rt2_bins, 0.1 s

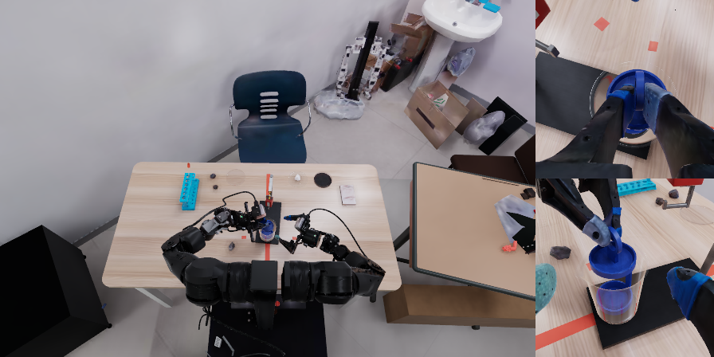R 281 -51 146, 42 89 -20, 90 -43 -1, 79. L 301 5 133, 16 -79 -60, -98 -21 2, 5. Camera -184 9 1245, 53 -1 -85, 0 -100 1

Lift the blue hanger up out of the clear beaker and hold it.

0 128 128 128 128 128 128 38 128 128 133 128 128 128 255
